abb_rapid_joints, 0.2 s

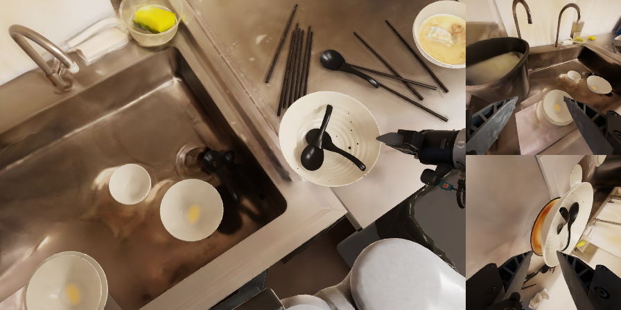R joints -11 49 -15 -114 -61 -47 -18, 204 -445 239, 64 37 -67, 38 60 70, 39. L joints -1 55 4 -128 -62 25 -44, 249 405 327, 75 -29 -60, -37 -93 -1, 78. Camera 87 -9 1111, 28 -16 -95, -51 -86 0
T_ROB_R: MoveAbsJ [-11.1,49.1,-15.0,-113.7,-60.9,-47.1,-18.3], vmax, fine, tool0;
T_ROB_R: g_MoveTo 38.5;
T_ROB_L: MoveAbsJ [-1.1,55.4,4.5,-128.1,-62.1,25.4,-44.3], vmax, fine, tool0;
T_ROB_L: g_MoveTo 78.4;

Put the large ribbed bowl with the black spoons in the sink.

T_ROB_R: MoveAbsJ [-11.0,47.3,-16.4,-114.0,-60.2,-45.5,-16.8], vmax, fine, tool0;
T_ROB_R: g_MoveTo 38.0;
